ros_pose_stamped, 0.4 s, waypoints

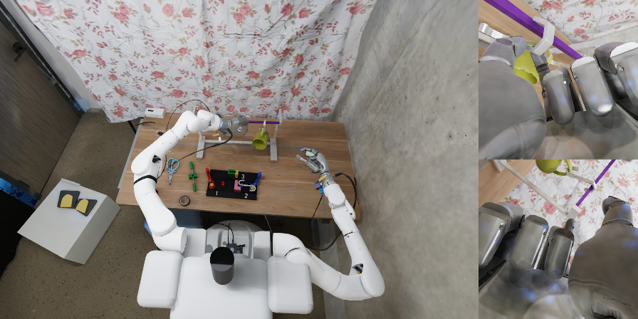R 487 -317 348, 42 86 -28, -81 49 30, 42, tips -66 -135 238, -61 -187 238, -29 -143 139, -8 -144 135, 11 -149 126. L 660 -7 337, 84 -2 -54, -1 -100 3, 7, tips -59 158 216, -59 175 218, -33 154 124, -12 156 120, 8 162 113. Camera -193 -43 1420, 51 2 -86, 5 -100 0
right_pose: {position: {x: 0.4871, y: -0.3167, z: 0.3479}, orientation: {x: -0.311, y: 0.737, z: 0.395, w: 0.451}}
right_gripper: {position: 0.0425}
right_thumb: {thumb_x: -0.0657, thumb_y: -0.1346, thumb_z: 0.2375}
right_index: {index_x: -0.0612, index_y: -0.1874, index_z: 0.2381}
right_middle: {middle_x: -0.0289, middle_y: -0.1426, middle_z: 0.1389}
right_ring: {ring_x: -0.0082, ring_y: -0.1436, ring_z: 0.1346}
right_little: {little_x: 0.0114, little_y: -0.1489, little_z: 0.1260}
left_pose: {position: {x: 0.6597, y: -0.0067, z: 0.3372}, orientation: {x: 0.877, y: 0.001, z: 0.480, w: 0.014}}
left_gripper: {position: 0.0070}
left_thumb: {thumb_x: -0.0585, thumb_y: 0.1581, thumb_z: 0.2165}
left_index: {index_x: -0.0590, index_y: 0.1751, index_z: 0.2184}
left_middle: {middle_x: -0.0330, middle_y: 0.1535, middle_z: 0.1236}
left_ring: {ring_x: -0.0118, ring_y: 0.1560, ring_z: 0.1198}
left_little: {little_x: 0.0081, little_y: 0.1615, little_z: 0.1125}

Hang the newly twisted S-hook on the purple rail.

right_pose: {position: {x: 0.4876, y: -0.3163, z: 0.3481}, orientation: {x: -0.311, y: 0.738, z: 0.395, w: 0.451}}
right_gripper: {position: 0.0446}
right_thumb: {thumb_x: -0.0656, thumb_y: -0.1349, thumb_z: 0.2375}
right_index: {index_x: -0.0609, index_y: -0.1866, index_z: 0.2380}
right_ring: {ring_x: -0.0083, ring_y: -0.1438, ring_z: 0.1345}
left_pose: {position: {x: 0.6698, y: -0.0082, z: 0.3412}, orientation: {x: 0.877, y: 0.002, z: 0.481, w: 0.016}}
left_gripper: {position: 0.0000}
left_thumb: {thumb_x: -0.0585, thumb_y: 0.1580, thumb_z: 0.2165}
left_index: {index_x: -0.0589, index_y: 0.1750, index_z: 0.2184}
